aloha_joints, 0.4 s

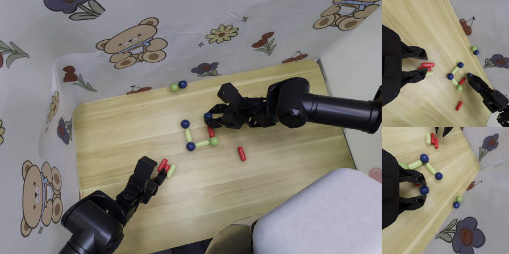R joints -55 -40 83 -101 -76 37 -14, 424 2 32, 30 52 -80, 75 -65 -14, 34. L joints 35 68 -2 -138 52 44 8, 277 221 52, 41 -36 -84, -66 -75 0, 27. Camera 197 125 956, 21 -5 -98, -22 -97 0
[0.613, 1.185, -0.043, -2.408, 0.909, 0.762, 0.144, 0.29, -0.952, -0.692, 1.455, -1.755, -1.325, 0.639, -0.244, 0.37]

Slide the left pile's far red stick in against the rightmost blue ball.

[0.619, 1.157, -0.028, -2.407, 0.879, 0.783, 0.118, 0.28, -0.952, -0.692, 1.455, -1.754, -1.325, 0.639, -0.244, 0.00]
